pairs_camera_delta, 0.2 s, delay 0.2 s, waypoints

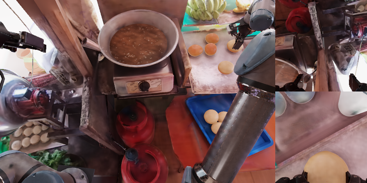R 551 -259 909, 5 47 88, -44 80 -40, 64. L -320 -129 476, 8 1 100, -100 -5 8, 88. Camera 842, -5 -47 -88

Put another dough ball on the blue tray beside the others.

R: position x=-3 y=-30 z=-56 rotation rx=+0.2 ry=+0.3 rz=+0.4 grip=+1
